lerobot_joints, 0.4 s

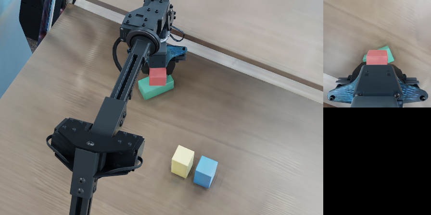R joints 11 42 -31 -1 80 162, 440 83 85, -2 0 -100, -48 88 1, 30. Camera 10 -139 851, 41 21 -89, 45 -90 0
{"j1.pos": 10.8, "j2.pos": 41.7, "j3.pos": -31.3, "j4.pos": -0.5, "j5.pos": 80.5, "j6.pos": 162.3, "grip.pos": 56}

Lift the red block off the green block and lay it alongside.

{"j1.pos": 10.8, "j2.pos": 40.1, "j3.pos": -29.3, "j4.pos": -0.3, "j5.pos": 78.5, "j6.pos": 162.0, "grip.pos": 0}
